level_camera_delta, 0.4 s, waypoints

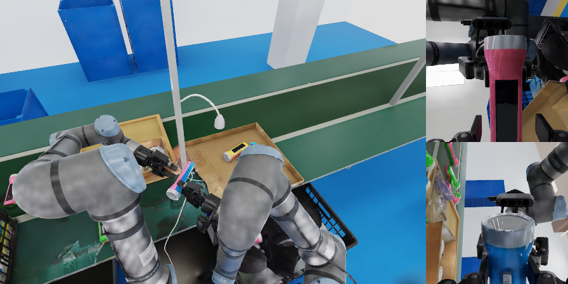R -114 737 479, -86 -9 51, 9 -100 -4, 44. L -144 726 536, 89 25 -37, -23 97 10, 60. Camera 962, 1 72 70, 100 -1 0

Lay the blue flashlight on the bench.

R500500500500500500460 L529509485498497493506
